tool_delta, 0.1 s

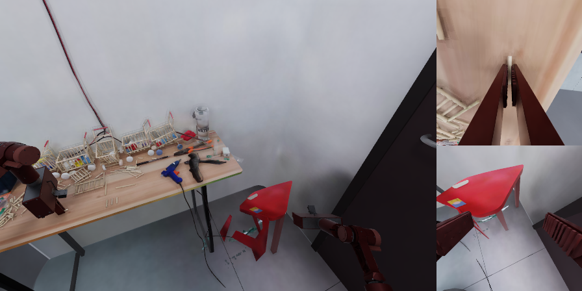R 402 811 503, 1 73 68, 100 0 -2, 92. L -607 632 416, 0 100 1, 50 0 -86, 3. Base. Camera 647, 0 61 79, 100 1 0

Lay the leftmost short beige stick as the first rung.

R500500500500500500500 L506503484500500492498 B500500500
